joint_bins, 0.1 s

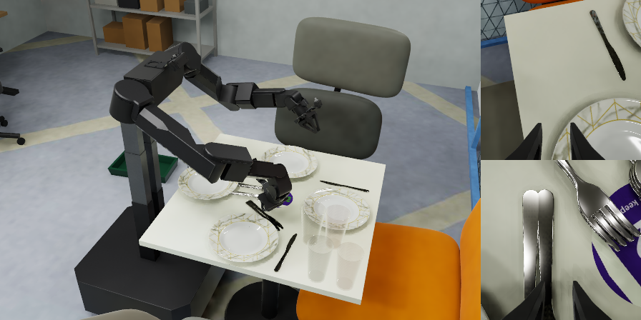R joints -69 12 96 -49 47 63 -62, 478 -89 24, -38 27 -88, 56 83 1, 22. L joints 29 -37 -15 82 43 -8 -56, 564 345 148, 72 -19 -67, -25 -97 1, 22. Camera 880 -1459 1221, -29 77 -56, 94 35 0

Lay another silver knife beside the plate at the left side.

128 128 128 127 128 128 128 58 128 128 128 128 128 128 128 55
